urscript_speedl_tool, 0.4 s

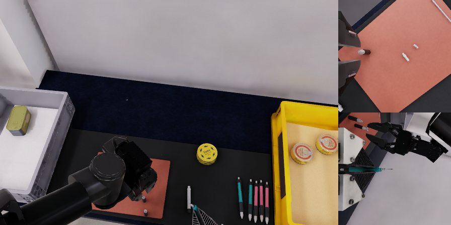R 80 833 221, -35 3 94, 88 -35 34, 10. L -80 932 308, 0 100 0, 74 0 67, 23. Camera 1001, 0 83 55, 100 0 0

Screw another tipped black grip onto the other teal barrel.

speedl(in_tool([0.000, 0.000, 0.000, 0.00, 0.00, 0.00]), a=5) # right
rq_move(255) # right
speedl(in_tool([0.002, 0.001, 0.057, 0.00, 0.00, 0.00]), a=5) # left
rq_move(190) # left
